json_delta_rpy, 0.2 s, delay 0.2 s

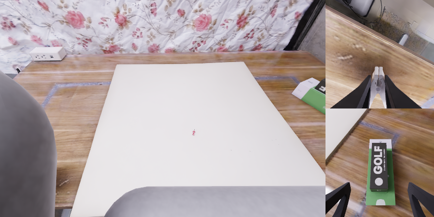R 401 -574 186, 71 35 -62, 44 -90 0, 75. L 201 363 44, -1 -1 -100, -50 87 0, 18. Base. Camera 65 59 425, 69 0 -72, 0 -100 0

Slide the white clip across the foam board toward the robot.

{"right": {"grip": 0.85}, "left": {"position": {"x": 0.2, "y": -0.2, "z": -5.2}, "grip": 0.07}}
